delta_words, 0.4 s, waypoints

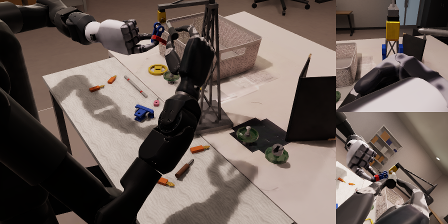R 9 337 789, -46 -18 87, 68 -71 21, 16, tips 6 97 169, 8 138 178, -12 101 122, -23 102 121, -37 101 123. L -41 393 879, 93 23 29, 30 -3 -95, 31, tips 29 107 163, 31 162 168, 30 111 106, 50 114 101, 65 118 97. Camera 683, -1 58 82, 100 1 0

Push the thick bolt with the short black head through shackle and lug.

R left 1 up 1 tipaway 0 close 16t500500500m500500500 L up 4 away 1 cw 2 close 16t500499500i500500500
